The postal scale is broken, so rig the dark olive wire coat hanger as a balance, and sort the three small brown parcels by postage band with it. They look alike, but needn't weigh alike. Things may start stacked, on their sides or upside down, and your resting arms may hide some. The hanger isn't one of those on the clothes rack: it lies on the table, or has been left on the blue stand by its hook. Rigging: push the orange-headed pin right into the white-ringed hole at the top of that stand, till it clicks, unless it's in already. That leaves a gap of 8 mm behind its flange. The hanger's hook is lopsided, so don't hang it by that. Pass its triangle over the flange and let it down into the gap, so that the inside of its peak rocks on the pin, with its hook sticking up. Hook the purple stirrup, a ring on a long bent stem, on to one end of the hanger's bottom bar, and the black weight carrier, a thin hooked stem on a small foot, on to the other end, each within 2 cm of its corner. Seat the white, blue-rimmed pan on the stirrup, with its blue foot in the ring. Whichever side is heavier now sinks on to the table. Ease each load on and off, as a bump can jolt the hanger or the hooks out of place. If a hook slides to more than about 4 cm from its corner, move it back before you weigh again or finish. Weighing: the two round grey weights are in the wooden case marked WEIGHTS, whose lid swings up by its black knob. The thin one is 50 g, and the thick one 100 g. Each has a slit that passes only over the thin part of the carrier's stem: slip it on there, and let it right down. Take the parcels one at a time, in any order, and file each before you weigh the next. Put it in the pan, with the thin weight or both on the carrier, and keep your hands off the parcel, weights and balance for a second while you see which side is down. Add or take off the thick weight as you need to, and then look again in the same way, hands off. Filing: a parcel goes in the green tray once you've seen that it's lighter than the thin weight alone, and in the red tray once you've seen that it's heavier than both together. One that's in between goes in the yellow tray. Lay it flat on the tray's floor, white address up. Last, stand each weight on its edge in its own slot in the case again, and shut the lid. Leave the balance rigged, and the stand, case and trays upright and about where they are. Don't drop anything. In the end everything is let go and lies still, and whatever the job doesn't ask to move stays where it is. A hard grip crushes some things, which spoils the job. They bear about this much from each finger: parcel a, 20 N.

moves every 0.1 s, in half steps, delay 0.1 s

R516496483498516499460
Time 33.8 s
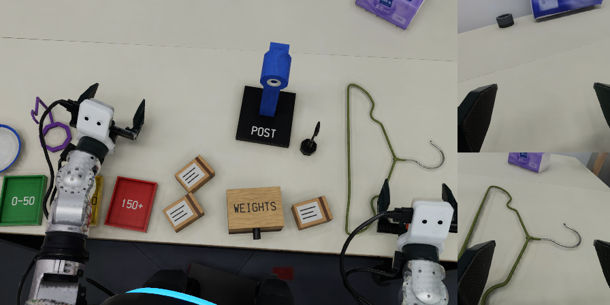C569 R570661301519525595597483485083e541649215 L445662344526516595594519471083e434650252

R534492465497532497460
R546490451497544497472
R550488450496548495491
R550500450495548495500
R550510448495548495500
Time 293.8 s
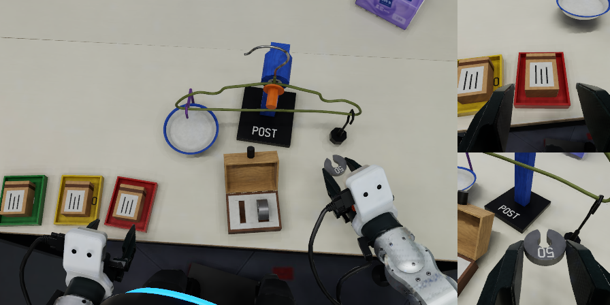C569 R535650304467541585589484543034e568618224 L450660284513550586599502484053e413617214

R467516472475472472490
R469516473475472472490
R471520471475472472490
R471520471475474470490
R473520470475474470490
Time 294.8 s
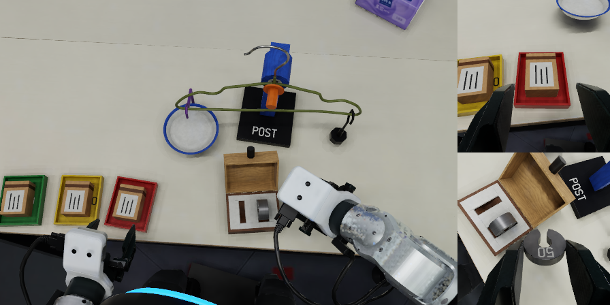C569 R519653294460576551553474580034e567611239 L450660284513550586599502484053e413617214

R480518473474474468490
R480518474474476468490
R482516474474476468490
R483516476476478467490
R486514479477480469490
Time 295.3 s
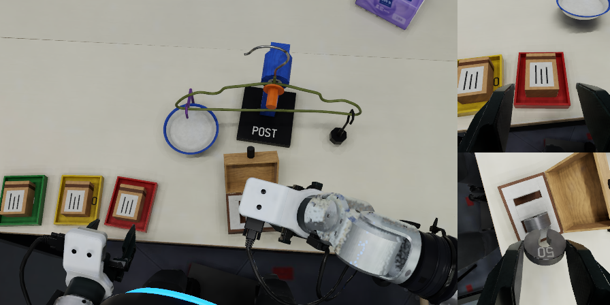C569 R511654287470591527524480595034e560607255 L450660284513550586599502484053e413617214

R484514482479480471490
R488514487480482473490
R488514493485484475490
R486518502487484475490
R481522506484482473490e434464538
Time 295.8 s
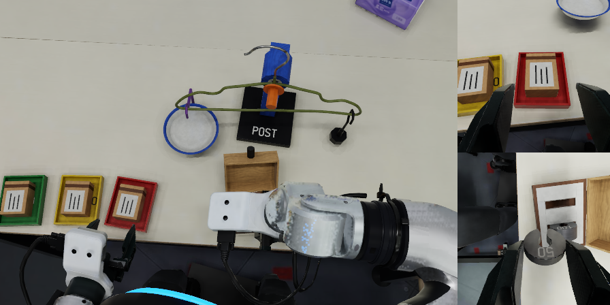C569 R506657282484598508503493600034e549602266 L450660284513550586599502484053e413617214

R483528521490488480490e442472529
R492532529494496487490
R498534530496502493490
R498524536503502495490
R499516534505502496490
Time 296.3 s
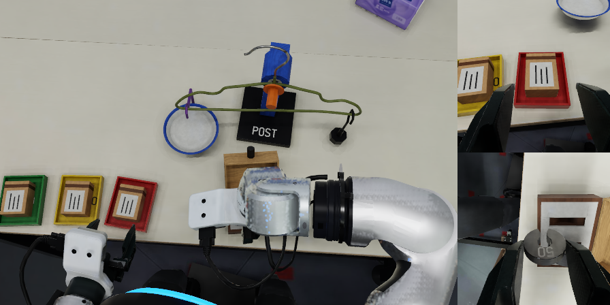C569 R502663284494600498494501600034e539599271 L450660284513550586599502484053e413617214

R500512529505502496490
R499512525
R501512525
R501512525503502495490
R500510523
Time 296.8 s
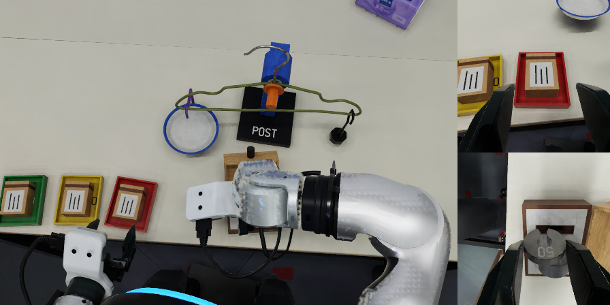C569 R501666287494600499493501600034e537601272 L450660284513550586599502484053e413617214

R501506518
R505502517505502496490
R506500513
R506500513
R506500513
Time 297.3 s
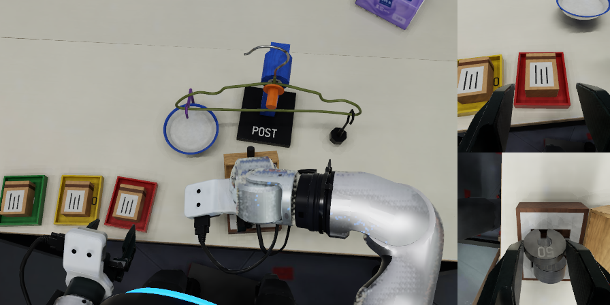C569 R500667288495600498493501600034e536601273 L450660284513550586599502484053e413617214

R506500513
R505498511
R502498506
R501498504
R501498504
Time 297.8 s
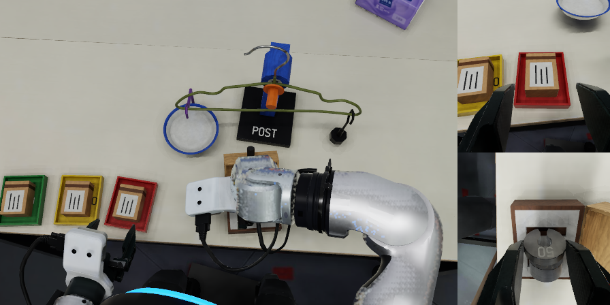C569 R501667289496600499493500600034e536601273 L450660284513550586599502484053e413617214

hold
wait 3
R498506501
R498514501
R499516502
R500512500
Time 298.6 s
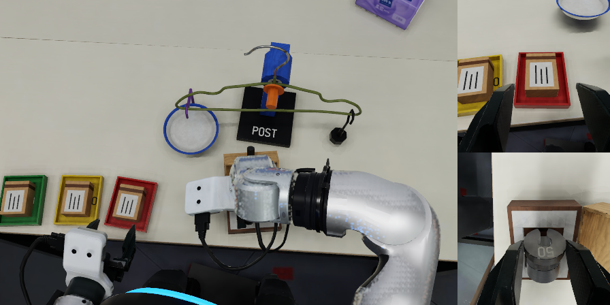C569 R501667290496600500493499600034e535601273 L450660284513550586599502484053e413617214

R500506500
R506504498
R510506497
R510506497
R505504496
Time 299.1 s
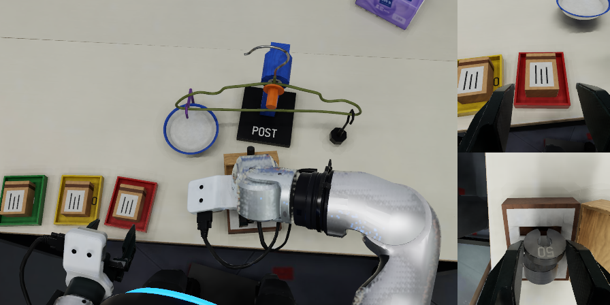C569 R502669291496600501494499600034e535602273 L450660284513550586599502484053e413617214

R503506495497500497490
R501508496
R501510496498500494490
R499508498500502494490
R501506498
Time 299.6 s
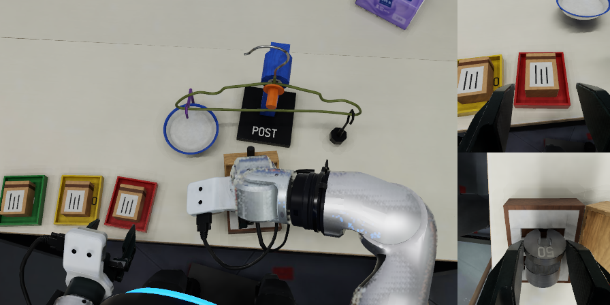C569 R501669290498600500493500600034e535602273 L450660284513550586599502484053e413617214

R502504499
hold
hold
hold
hold
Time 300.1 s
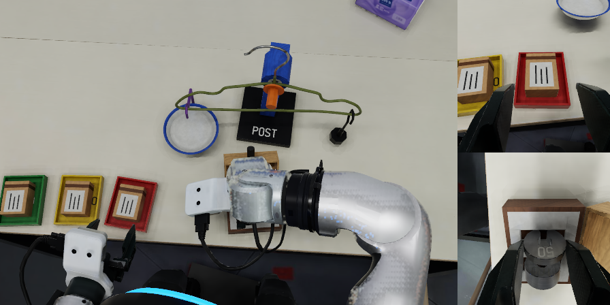C569 R501670290500600500493499600034e533603274 L450660284513550586599502484053e413617214

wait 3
R499504498499500490490
R499508498500500479490
R502504499501500481490
R502500501500500492490
R502500499500500500514
R502500499500500500512
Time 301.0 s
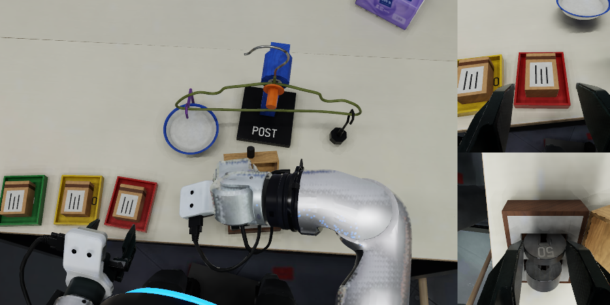C569 R501671290508600501493500600035e528603274 L450660284513550586599502484053e413617214

R500500500500500500509
hold
hold
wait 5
R498474501 L525496516496514495495
R496450499 L552494531494528487495
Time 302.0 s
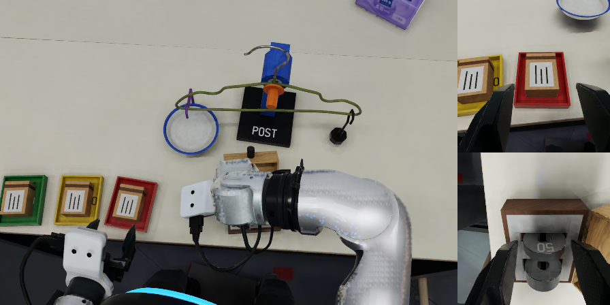C569 R501671290509600501493500600044e529602274 L450660285514550586599501483052e413617216

R496452499 L549494526492524488492
R503448497503502503500 L547494520492522486492e474508570
R514436498507504504500 L550490521491522484492
R517428501509504504500 L551488527493522483492
R516428498509504504500 L551492525492524488492
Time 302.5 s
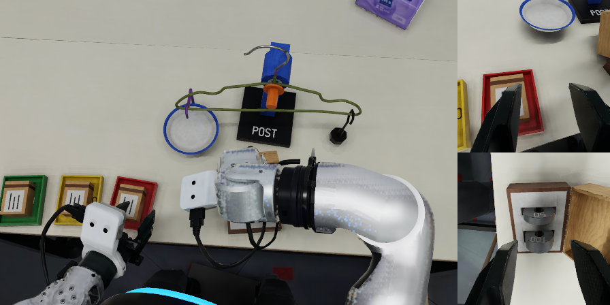C569 R503658291508600504495497600044e531594273 L461658291534550579593492465039e408621229

R518426499512504505500 L548496524490524488492
R523420500514506506500 L547498526490526488495
R514446498509504504500 L528504517492516494500
R520450498512504505500 L533500520491518492500
R532444501516506506500 L543498525493522490500e507506560
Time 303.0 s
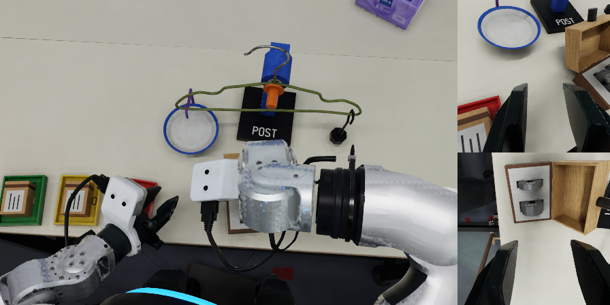C569 R507644291505599512499488599044e538584268 L471657296552550569585482450030e408625242

R537438504519508507500e541456455 L546496530493524490500e507506562
R538460502521508509500e544474458 L551500531490526488500
R544482502524510510500 L558498535487532485500
R535496500517508508500 L544500529490524488500
R540504503523508506500 L542502530489524491500
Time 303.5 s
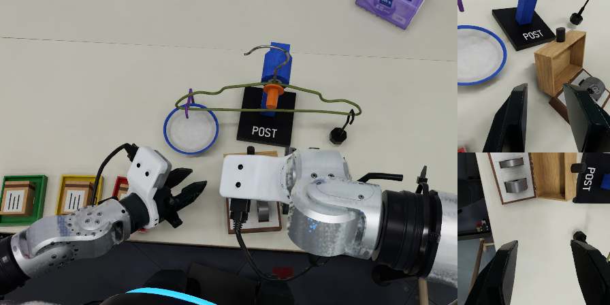C569 R516635291501597526508474596045e548580259 L484655302570547554570472434030e411628255

R552512508529510508500 L552496535490528486500
R545510506525510507500 L543492534495522489500
R543510506527508509500 L543498534491522490500
R548512509532510510500e546522437 L551492540492528488500
R545512506526510509500e538516443 L543488540495522489500
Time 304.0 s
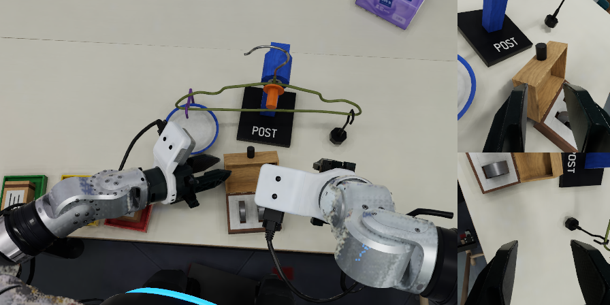C569 R527637292498590543518458589045e558585251 L495655307583543535552461424030e417631265

R542514509529506508500 L513498525497508497500
R554522507532510510500 L496496516
R548512509527510507500 L498486515506498498500
R534506511526504505500 L498484515506498498500
R535506513526504505500 L499484517506498498500
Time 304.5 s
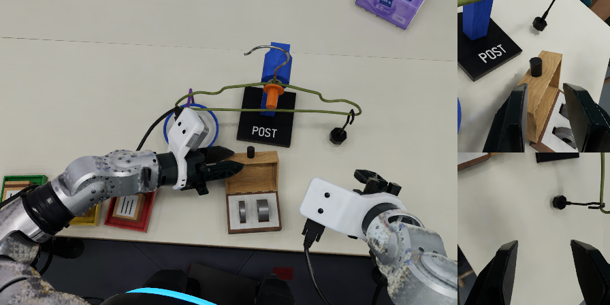C569 R538641293497580560530444577045e566590235 L499656309587542527545456422030e422632270

R548512507527508507500 L498486515506498498500
R526504509520502503500 L499490511
R521502509518502503500 L500494506
R523504508515504502500 L499496504
R528508504515506502500
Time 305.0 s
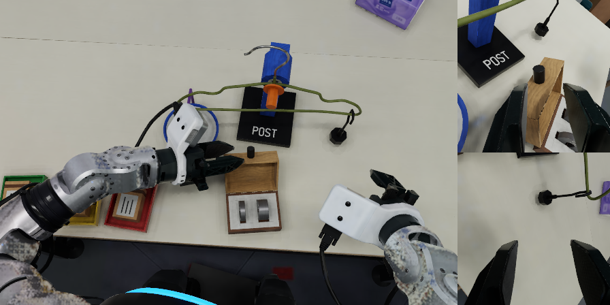C569 R544643294496571570535435568045e567591227 L499654311587541528545458422030e422632270

R524504505513504501500
R522504504511504501500
R522504504511504501500
R521506502509504502500
R521504502509504502500
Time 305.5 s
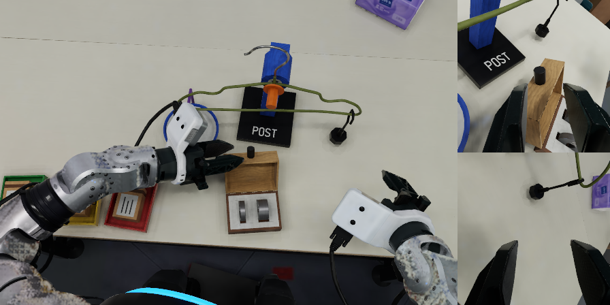C569 R548644294497565576539431561045e567592223 L499654311587541529545458421030e422632270

R515502502506502500500
R511502501
R506502500
R506502498
R506502498
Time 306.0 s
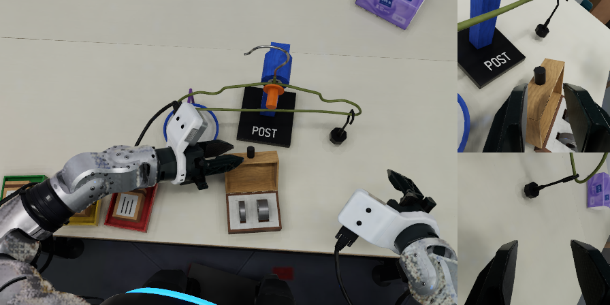C569 R550644295496562578541429558045e567592222 L499654311587541529545458421030e422632270

R506504498
R506502498
R504500499
hold
hold
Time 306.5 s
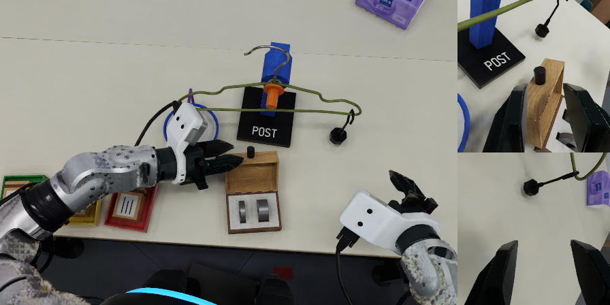C569 R551645295497562578540429558045e567592222 L499654311587541529545458421030e422632271

hold
L514508506498498499500
L529516513
L538524516495496497500
L535528515
L533524513
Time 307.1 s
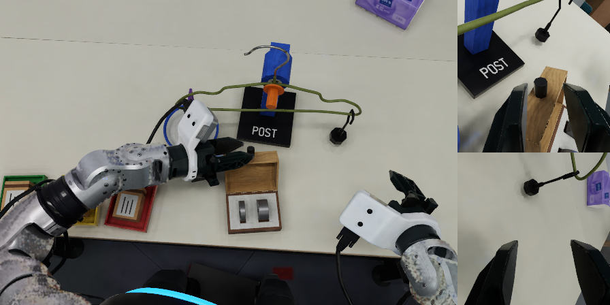C569 R551645295497562578540429558045e567592222 L503655313587539529545456422030e425634272

L530520512
L521514507
L511510501
L504504499
L503500497
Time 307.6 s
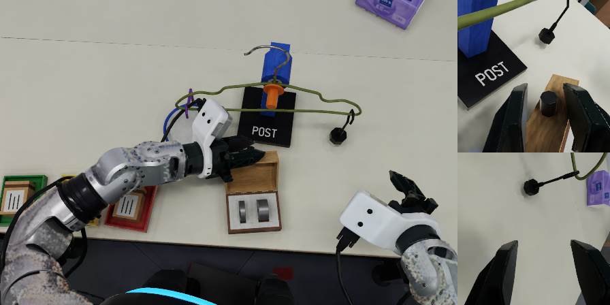C569 R551645295497562578540429558045e567592222 L508659315587540530547456424030e430636274

L504494486512508505495
L506488477524516510495
L506482469535522515492
L507482467537524514492
L509484464537524514494
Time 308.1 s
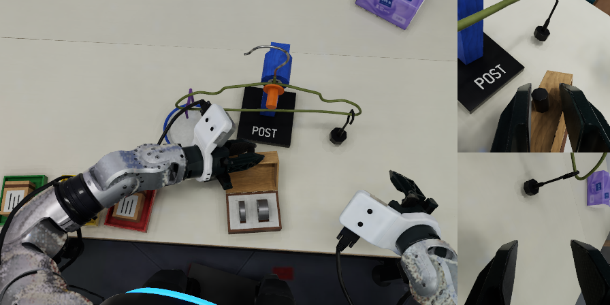C569 R551645295497562578540429558045e567592222 L507657313586542529543470415022e429635275

L510486464537526512500
L508488462537526512500
L507488465537526512500
L506490463537524512500
L507492465539524512500
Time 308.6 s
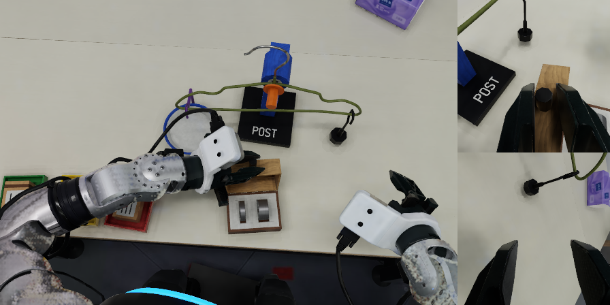C569 R551645295497562578540429558045e567592222 L508655307587543526529498404018e426632275

L507496465539524512500
L507498465539526512500
L505500465539526512500
L503502466539524512500
L503504466539524512500
